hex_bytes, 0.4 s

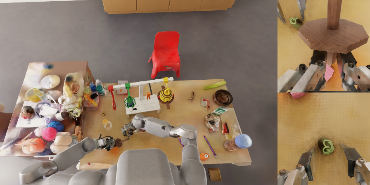R -127 1427 340, -40 91 -8, -39 -9 92, 41. L -184 1382 245, 57 80 17, 22 5 -97, 17. Camera 1451, -1 89 46, 100 1 0

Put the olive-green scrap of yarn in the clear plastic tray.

803801875800800800857800800800800800800FFF
